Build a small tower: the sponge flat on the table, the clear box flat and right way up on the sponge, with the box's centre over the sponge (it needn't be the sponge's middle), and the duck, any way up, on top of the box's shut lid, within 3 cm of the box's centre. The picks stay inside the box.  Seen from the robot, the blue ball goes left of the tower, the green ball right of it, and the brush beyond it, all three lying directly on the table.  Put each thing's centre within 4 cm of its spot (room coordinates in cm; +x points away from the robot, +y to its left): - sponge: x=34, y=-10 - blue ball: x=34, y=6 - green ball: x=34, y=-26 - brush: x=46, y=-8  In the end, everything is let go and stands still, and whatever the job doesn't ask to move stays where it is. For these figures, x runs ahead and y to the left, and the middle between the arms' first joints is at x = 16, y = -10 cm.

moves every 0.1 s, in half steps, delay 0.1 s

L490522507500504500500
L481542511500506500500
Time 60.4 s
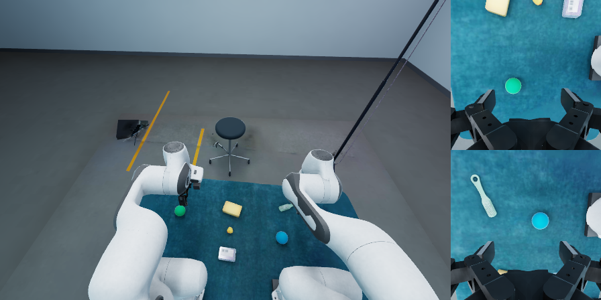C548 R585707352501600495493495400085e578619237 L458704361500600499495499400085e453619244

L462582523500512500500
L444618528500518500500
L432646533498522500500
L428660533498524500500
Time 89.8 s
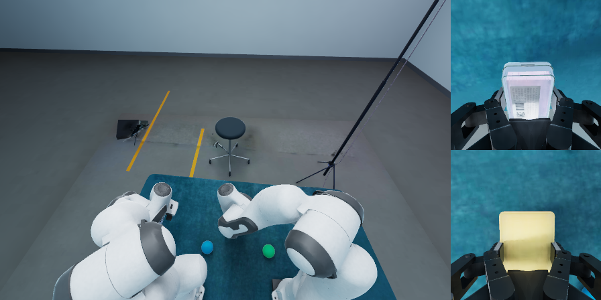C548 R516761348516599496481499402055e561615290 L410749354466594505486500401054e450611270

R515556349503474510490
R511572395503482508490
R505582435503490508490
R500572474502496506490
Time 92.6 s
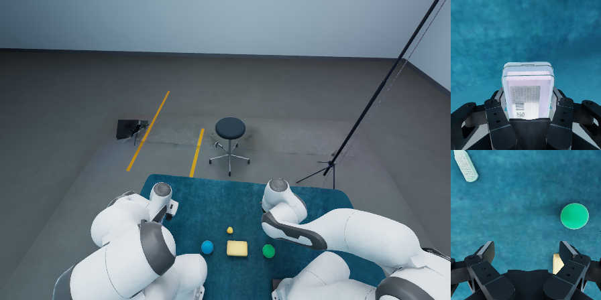C548 R557740349503600501491501400085e601615258 L410749354466594505486500401054e450611270

R530480494496492504500
R509490485496492502500
R503494482496492502500
R503494482496494502500
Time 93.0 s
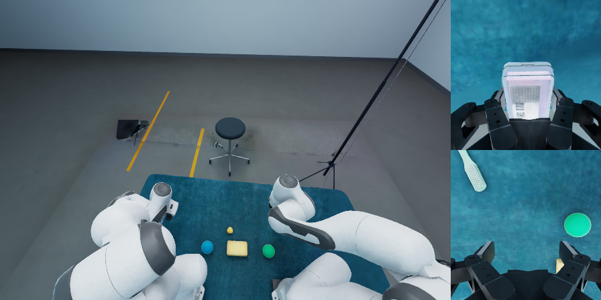C548 R563737351501600502491502400085e603616255 L410749354466594505486500401054e450611270

R503494480496494502500
R501494484496496502500
R499496486
R497498490
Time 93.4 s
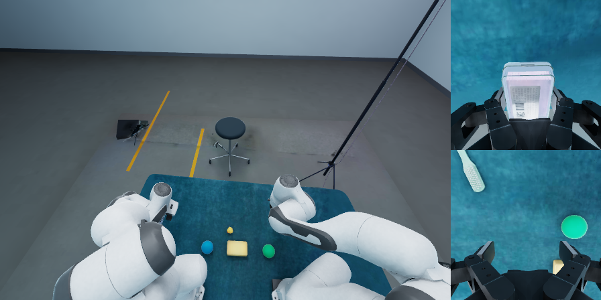C548 R563737350502600500493500400085e604617254 L410749354466594505486500401054e450611270

R497502492
R496504494
R496504496
R496502498
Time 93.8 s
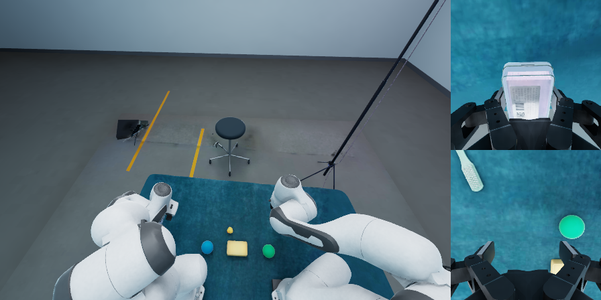C548 R563737349501600500494500400085e605618252 L410749354466594505486500401054e450611270

hold
R496500502
R496500502
hold
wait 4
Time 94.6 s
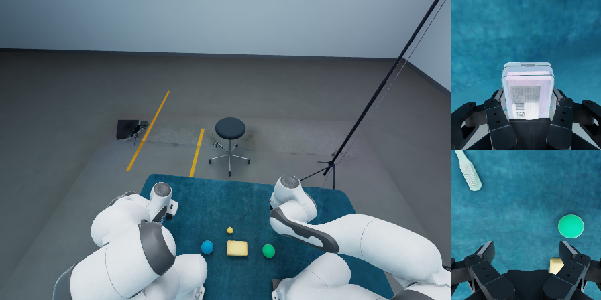C548 R563737348501600500494500400085e605618252 L410749354466594505486500401054e450611270

hold
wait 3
R513512517500494500474 L526504502
R528524532500490500474 L552510504
R554544558500482500478 L601518509500498500490
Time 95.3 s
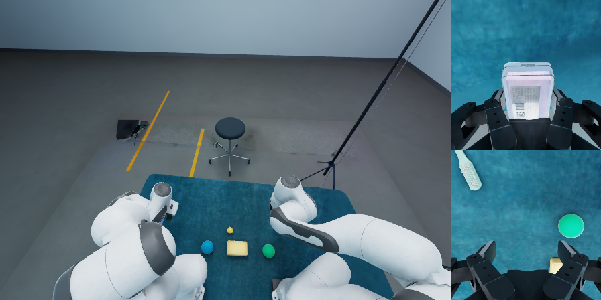C548 R563737349500600500495500400077e605617253 L410749354466594505485500401054e450611271

R576562581500476498487 L639526512
R597578597500470494500 L665530512500492500490
R608590609499466490500 L675534512500490502490
R612596614499464490500 L679536505500490502490
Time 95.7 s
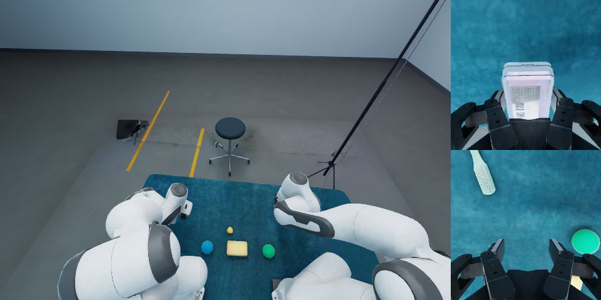C548 R572744358495600501505501400060e601614265 L430752356466594506484501401054e452611272

R611600616499464488500 L679538501498490500490
R604598609499466486500 L678540489498490500490
R584578586501472482500 L622530493496490500490
R586582584501470480500 L624528489496490502490
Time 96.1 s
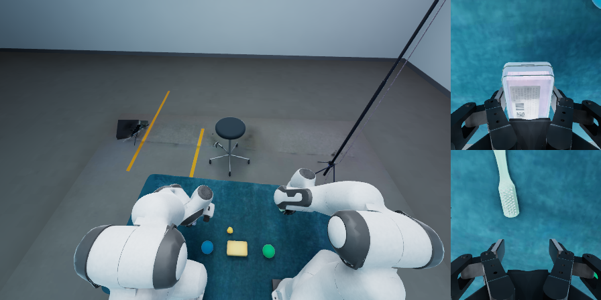C548 R585756372492600501519502402060e587613288 L456756355466594506486502401054e455611277

R571584565499474482500 L631524477496488502490
R560592552497480486500 L656524461498488502490
R544574531495488488500 L670520438498490502490
R529552518495492492500 L671518420498490502490
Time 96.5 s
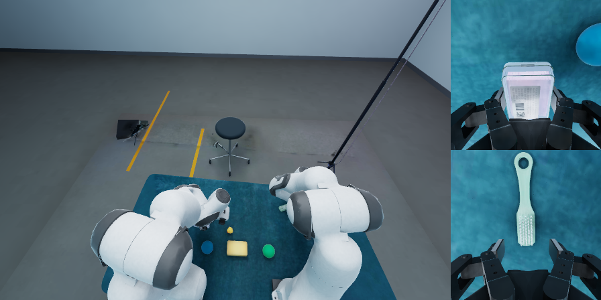C548 R593765381498600501528502404060e570618305 L474758350466594505489501401054e459611281

R517528511498494494500 L666514408498490502490
R507514510 L660512404498490502490
R504508506 L657520403496490500490
R504506504 L656530403496490500490
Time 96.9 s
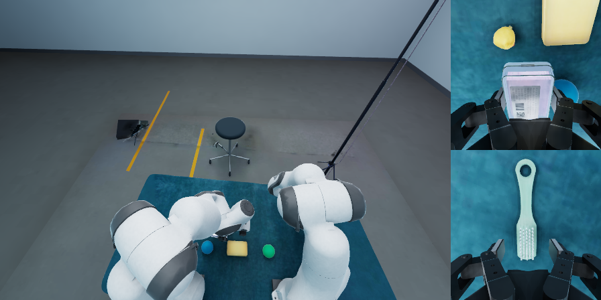C548 R596770382500600499530499405060e566622311 L495759339466594505490502401054e463611281

R504508502 L629548419494490502490
R504506500 L604564434494490502490
R502504500 L567568457492490503490
L542568475494492502490
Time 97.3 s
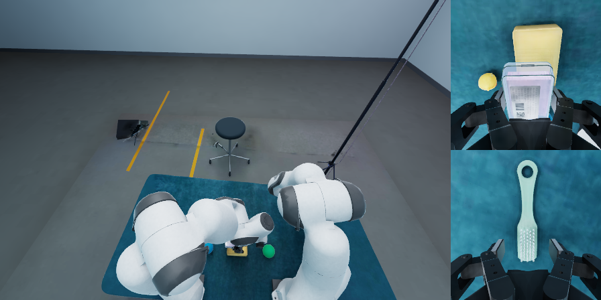C548 R596770383500600500531500405060e567622312 L515763326466594506491503400054e470613287

L529558488494492500490
L526548492496494498490
L522534498498494498490
L520526501500494496490
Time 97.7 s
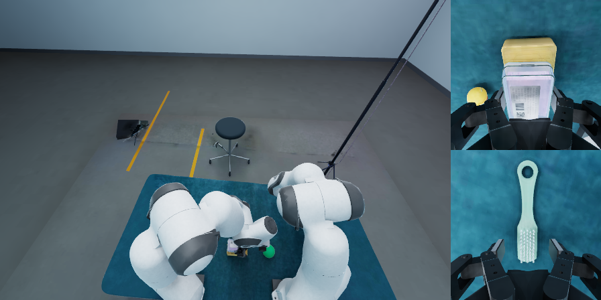C548 R596770383501600500531500405060e566622312 L517769324464593503492500400054e476615294

L518520501500494496490
L518518501500494496490
L516518501500496496531
L516520501500496496531
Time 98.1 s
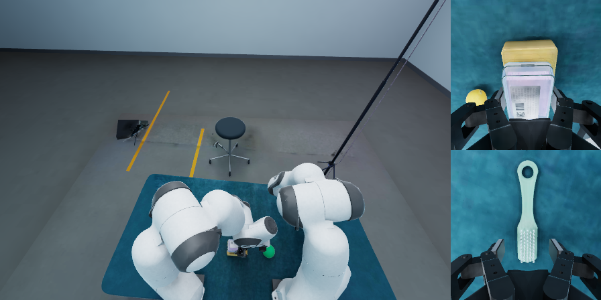C548 R596770383501600500531500405060e566622312 L517770324464593503493501400054e476615296

L524494498498496498531
L528466496498496500523
L533424512500490498514
L530388526500486496506
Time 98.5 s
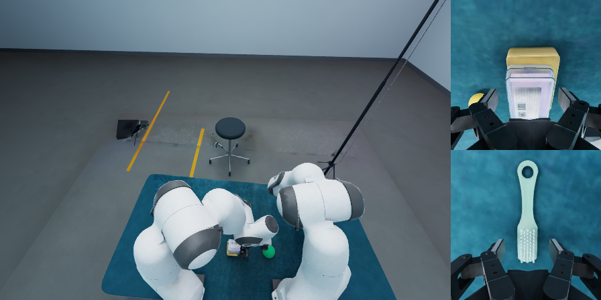C548 R596770383501600500531500405060e566622312 L520769325466594502496501400082e476616296

L499396570503464490500
L466418609505446486500
L433472625503432484500
L415520624499426484500
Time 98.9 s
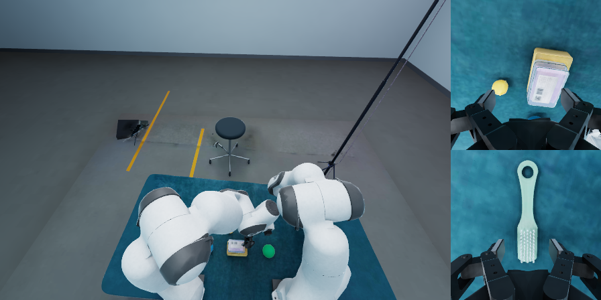C548 R596770383501600500531500405060e566622312 L522756336471596499515503401085e471613290

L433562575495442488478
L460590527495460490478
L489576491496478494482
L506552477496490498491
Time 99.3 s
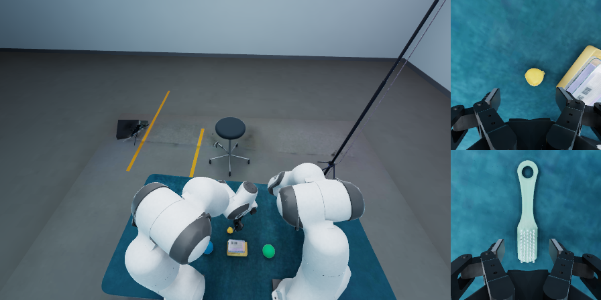C548 R596770383501600500531500405060e566622312 L510762350478597491542501409068e469614297

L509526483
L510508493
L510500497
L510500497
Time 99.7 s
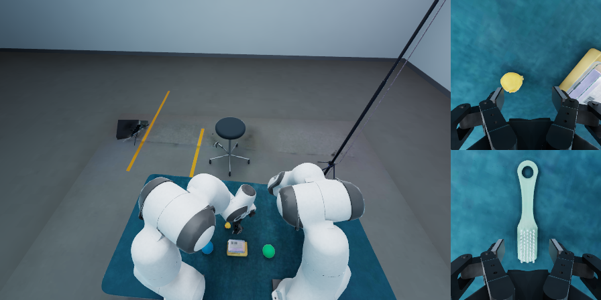C548 R596770383501600500531500405060e566622312 L510767348479597489545500411063e471616302

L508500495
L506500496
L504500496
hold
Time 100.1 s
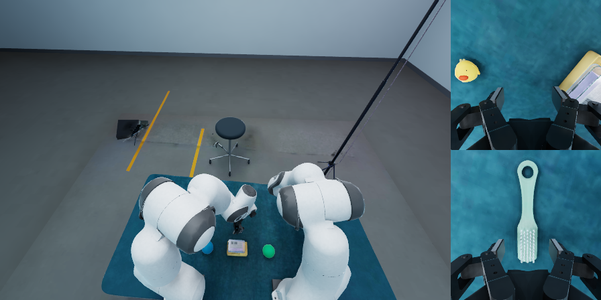C548 R596770383501600500531500405060e566622312 L511767348479597489545500411063e471616302

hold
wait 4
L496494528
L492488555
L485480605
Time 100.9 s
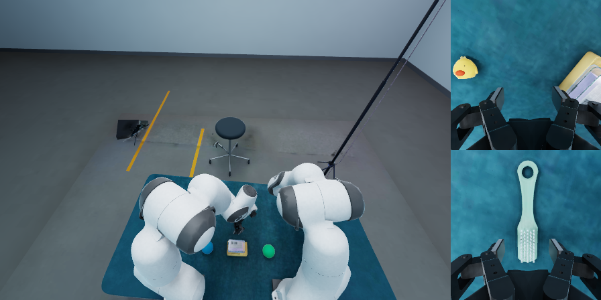C548 R596770383501600500531500405060e566622312 L512767349479597490545500411063e471616302

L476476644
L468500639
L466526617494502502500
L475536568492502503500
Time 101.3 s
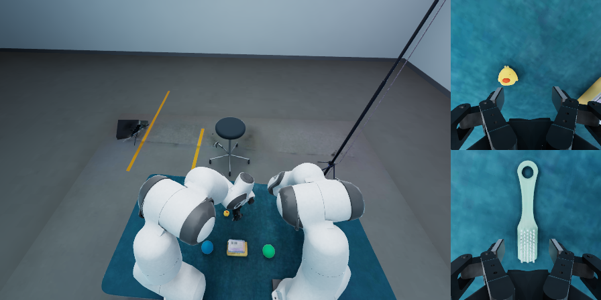C548 R596770383501600500531500405060e566622312 L510762364480598493546503411063e470617306

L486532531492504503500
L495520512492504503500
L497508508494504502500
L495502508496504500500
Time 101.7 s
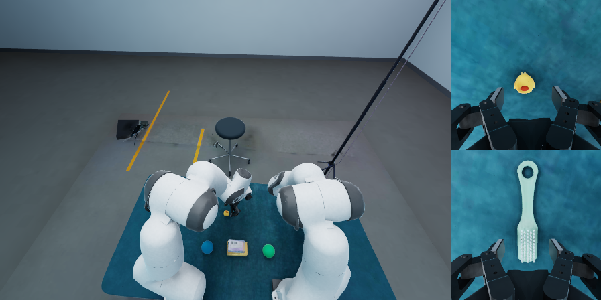C548 R596770383501600500531500405060e566622312 L508767372480597491547501412063e471620313

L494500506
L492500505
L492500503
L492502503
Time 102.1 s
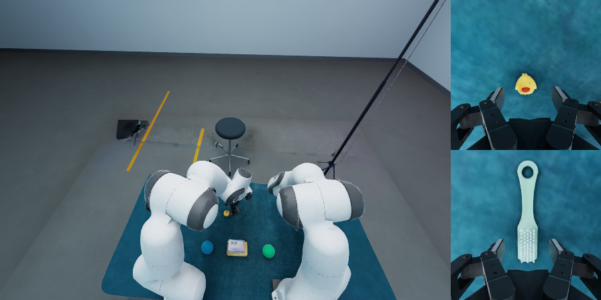C548 R596770383501600500531500405060e566622312 L508767372479597491545501411063e471620314

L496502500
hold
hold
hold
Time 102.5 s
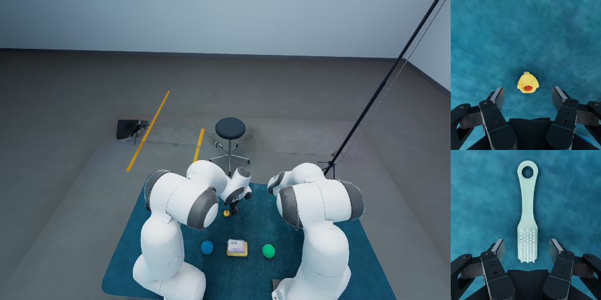C548 R596770383501600500531500405060e566623312 L507767373479597490545500411063e471621315

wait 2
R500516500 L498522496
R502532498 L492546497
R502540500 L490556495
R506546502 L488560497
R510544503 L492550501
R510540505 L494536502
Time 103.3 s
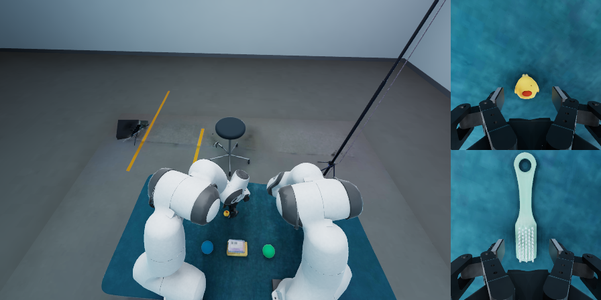C548 R595773382499600500530500405060e566623314 L505773371479597487545498411063e472623318

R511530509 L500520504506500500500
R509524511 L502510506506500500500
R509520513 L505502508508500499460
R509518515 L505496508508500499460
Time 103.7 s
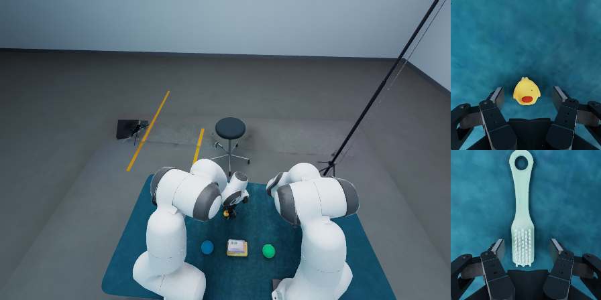C548 R595775381500600499530499405060e566625315 L504777371479597486545497411061e473625321

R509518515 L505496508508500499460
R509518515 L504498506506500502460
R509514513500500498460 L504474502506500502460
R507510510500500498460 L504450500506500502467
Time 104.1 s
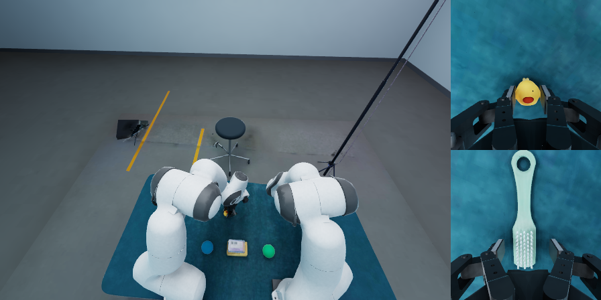C548 R596776382500600500531500405058e566625316 L505776371479597487545497411029e473624320

R502504506500500500460 L512416467506500502474
R500500502500500500460 L517386435506500502474
R498466500500500500463 L526380390506500500474
R498436500500500500469 L526384356
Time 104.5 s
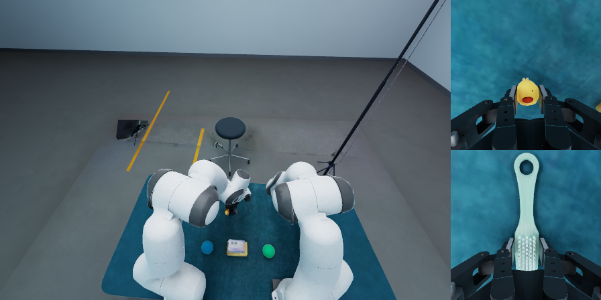C548 R597778383501600500531499405031e565626318 L508768369479597487546498411026e472621314

R498398498500500502469 L522400334506502502490
R487368493498502504469 L520414324506502502490
R479390481499504508490 L516430326508500501490
R472426470497504512490 L514442331508498503490
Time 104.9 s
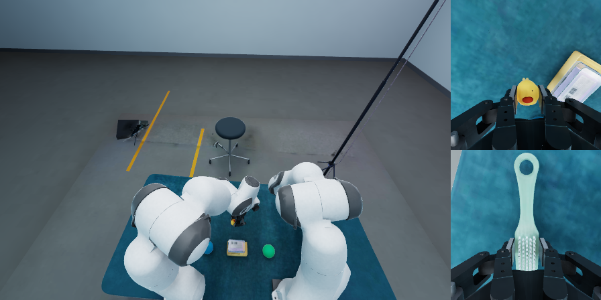C548 R600766387506600501532499405031e566622312 L515755347480597486544496410026e468613293

R473466460497504512490 L504472363510496503490
R479488457495504508490 L499500396510496503490
R483496461492502505490 L488510441510496501490
R484496467492502503490 L486510471508494501490
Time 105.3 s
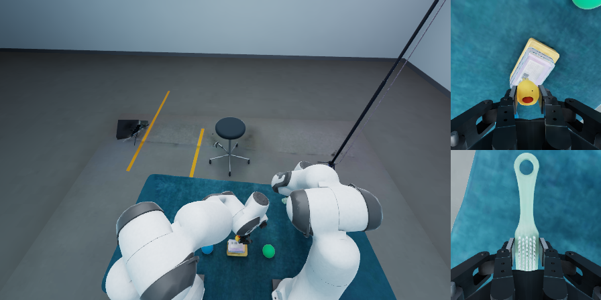C548 R598760386502600502531502405031e571618305 L519751327479597487543497410026e464611279

R486494475494502504490 L487506491508494499490
R489492485 L492502499508494497490
R495492492 L494502498508496497490
R500494498 L492502499508496497490
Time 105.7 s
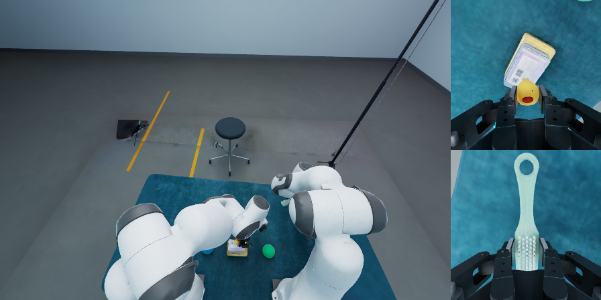C548 R596760383501600499531499405031e572617303 L518752324478597487544498410026e464611277

L492500499508496497490
L494498496506498500490
R502504502 L496496496
R502504502 L500498498
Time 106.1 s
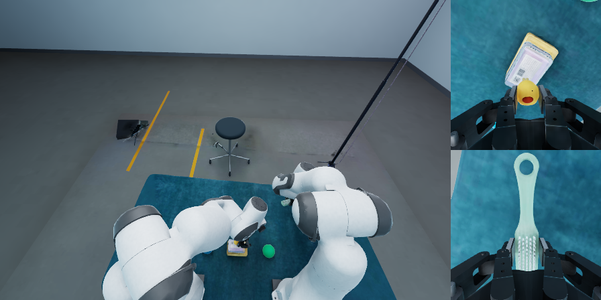C548 R596759382500600500530500405031e573616302 L517752324479597489545500411026e463611276

R502504502
R502504502
R502504502
R502504502
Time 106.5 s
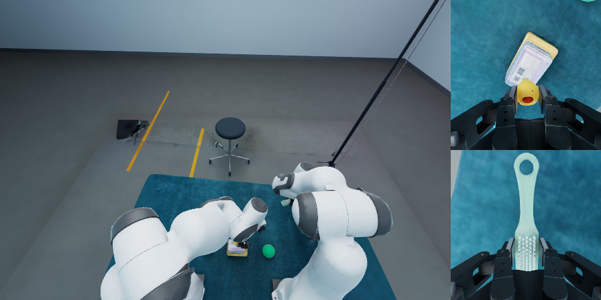C548 R596759382500600500530500405031e573617302 L517752324479597490545501411026e462611275

R502504502
R502504502
R502504502
R502502504
R502502504
R502500504
R502498506
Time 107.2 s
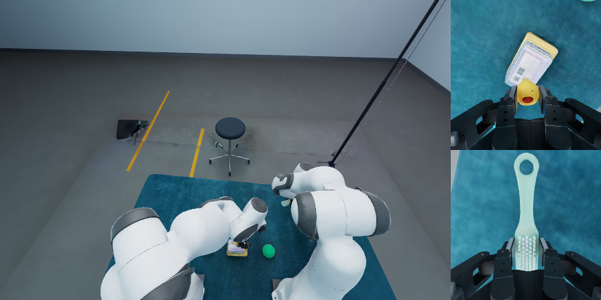C548 R596760382500600499531499405031e573617302 L517752324479597490545501411026e462611275

R502498506
R502498506
R502498504
L502498504
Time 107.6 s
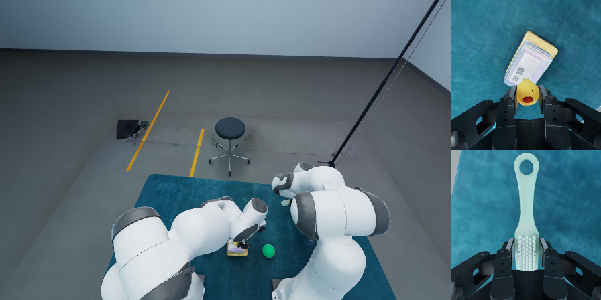C548 R596760383500600499531499405031e573617302 L517752324479597490545500411026e462611275

L502498504
hold
hold
hold
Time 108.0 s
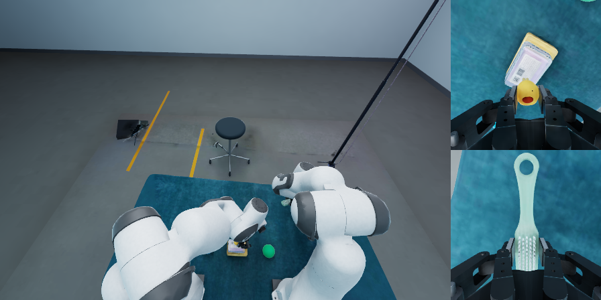C548 R596760383500600499530499405031e573617302 L517752324479597490545500411026e463611276

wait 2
L498524500
L498548502
L500560502
L498566498
L498554496
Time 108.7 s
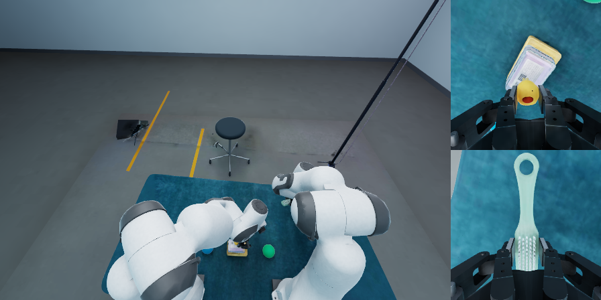C548 R596760383500600499530499405031e573617302 L518757325479597491545501411026e465612280

L498540496
L498522498
L500510500
hold
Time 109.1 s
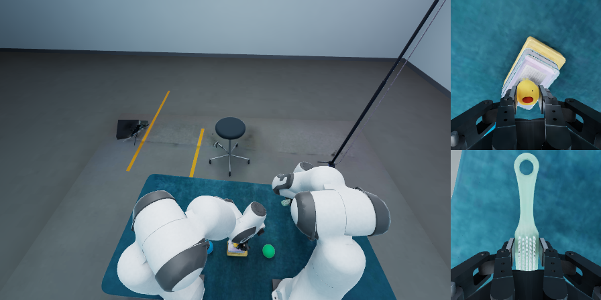C548 R596760383500600499530499405031e573617302 L517763324478597489545500411026e469612287

hold
L500500500502500498514
L500502500502500498508
L500502500502500500516
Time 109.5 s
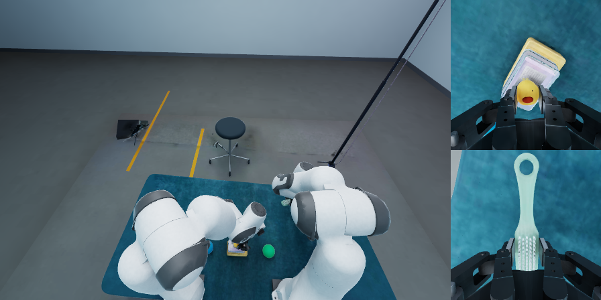C548 R596760383500600499530499405031e573617302 L518763325479597489545500411030e469613287

L498500498500500500509
L496502498500500500537
L496502498500500500532
L502478502500500500530
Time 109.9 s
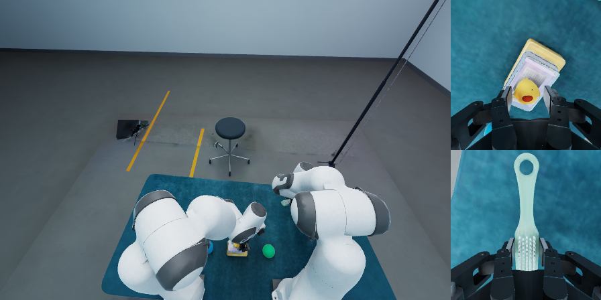C548 R596760383500600499530499405031e573617302 L518763325479597490545500411045e469612287

L508452503500500500524
R473502492500502500490 L486424525500500498515
R447502482500506500490 L463398547502500496507
R399504467502512500490 L417410570503502492500
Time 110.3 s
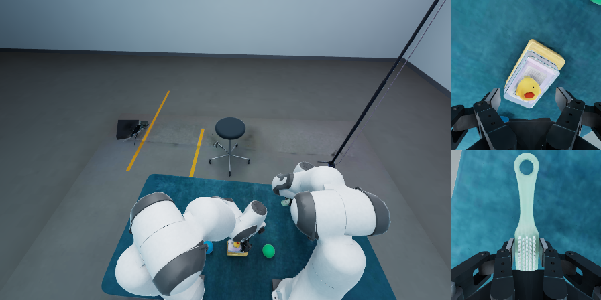C548 R596760383500600499530499405031e573617302 L518760326479597490546501411072e467612284

R360506450502516500490 L380430587505502488500
R329504438502518502490 L352456585505502486500
R317502431504520502490 L339472578503502486500
R315500429504522504490 L336472568505504486500
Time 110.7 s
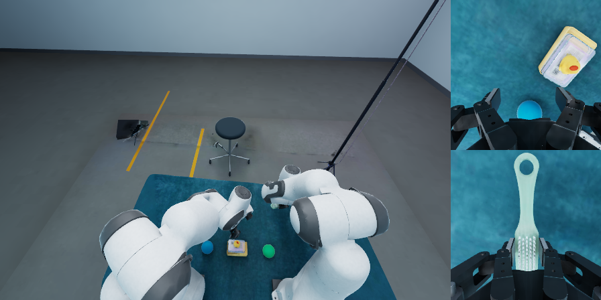C548 R577762378502600498523497403031e571616299 L502751340484598492547501412072e459611274

R318500429504522504490 L340468557507506483500
R322500428504524504490 L339456546509506483500
R327500432504524504490 L340448535511506483500
R329502434504524504490 L343440523511506483500
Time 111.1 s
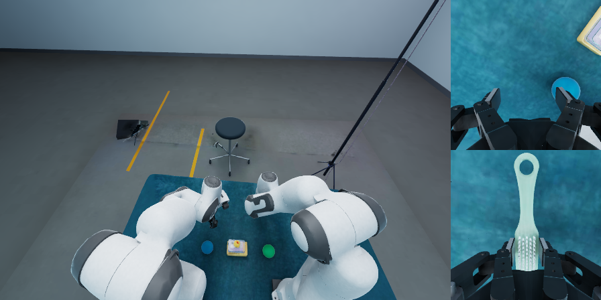C548 R549763368502600498512497401031e568615294 L477748351490599494548499412072e454612268

R331506434504524502490 L347436515511506483500
R333518438504524502490 L370440505509506483500
R334532444504524502490 L394446500507506485500
R365554461504520500490 L439464492503508490500
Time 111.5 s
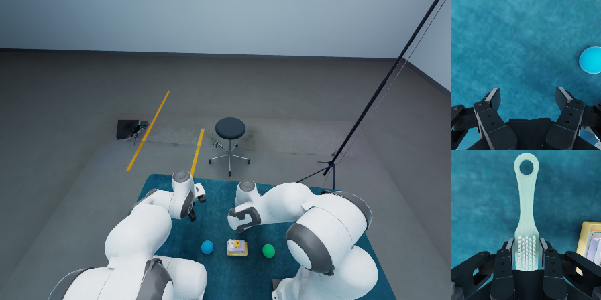C548 R523763357500600498502498400031e561615292 L454740356497600500548501412072e450614257

R396572477504514498490 L473478488500508494500
R442574496504510496490 L497486488498508496500
R472566508504506496490 L503492488498508496500
R491550515504506498490 L505492488498506496500
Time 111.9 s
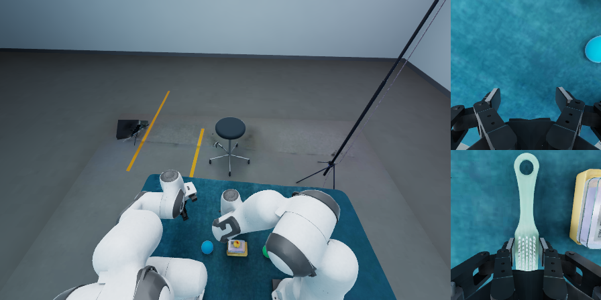C548 R507771351500600498496498400031e549620293 L448737356499600502548502412072e449615253

R495534516 L505492490498506496500
R497516516 L505492492498504496500
R495506514 L506494494
R495500512 L506496498
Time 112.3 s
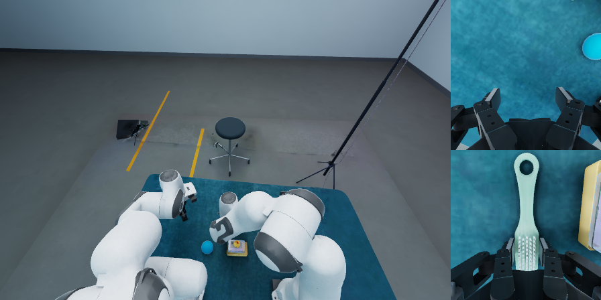C548 R507777352502600498493498400031e543623296 L447737355499600500546501411072e449616252

R493498509 L506498500
R495500508504498502527 L504500500
R494502506504498502527
R502476506502498502527
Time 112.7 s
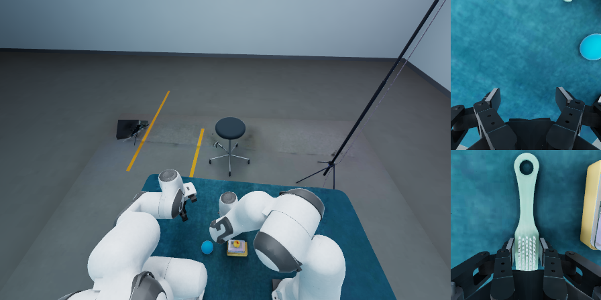C548 R507777352501600499494499400034e543623296 L448736355500600500545500411072e448616250

R510448503502500502520
R552412498502500502511
R591380489
R634370468
